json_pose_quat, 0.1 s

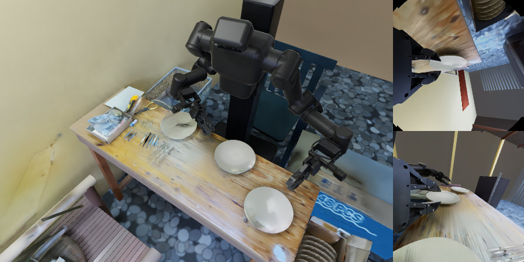R 228 -3 394, 37 87 -32, 8 -38 -92, 33. L 294 447 393, 90 -31 -32, 24 -25 94, 33. Camera 950 409 1343, -54 -37 -75, -56 83 0
{"right": {"position": [0.228, -0.003, 0.394], "rotation": [0.553, -0.811, 0.070, -0.179], "gripper": 0.033}, "left": {"position": [0.294, 0.447, 0.393], "rotation": [0.448, 0.697, 0.415, 0.376], "gripper": 0.033}}

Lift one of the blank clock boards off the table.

{"right": {"position": [0.220, 0.017, 0.390], "rotation": [0.562, -0.806, 0.101, -0.153], "gripper": 0.032}, "left": {"position": [0.292, 0.446, 0.387], "rotation": [0.456, 0.682, 0.447, 0.356], "gripper": 0.032}}
